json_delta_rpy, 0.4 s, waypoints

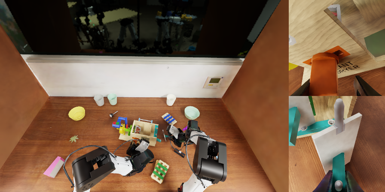R 342 -227 59, 35 61 -71, 89 -45 6, 12. L 302 2 54, 89 12 -43, -19 -78 -60, 41. Camera -57 -32 886, 69 -3 -73, -1 -100 3

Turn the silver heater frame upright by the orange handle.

{"right": {"position": {"x": 0.0, "y": 0.0, "z": 0.1}, "rotation": {"roll": -0.1, "pitch": 0.0, "yaw": 0.0}, "grip": 0.00}, "left": {"position": {"x": 2.3, "y": -2.1, "z": 11.7}, "rotation": {"roll": -3.2, "pitch": -1.2, "yaw": 0.6}, "grip": 0.42}}
